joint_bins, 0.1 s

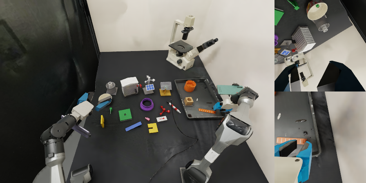R joints -41 115 -101 14 59 101, 406 -582 60, 35 -6 -93, -21 -98 -1, 26. L joints 23 54 -57 -39 53 28, 330 253 267, 86 -17 -48, 40 81 43, 103. Camera -112 -6 858, 66 1 -75, 1 -100 -1

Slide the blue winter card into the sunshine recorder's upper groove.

128 128 128 128 128 128 46 123 130 131 127 129 130 175
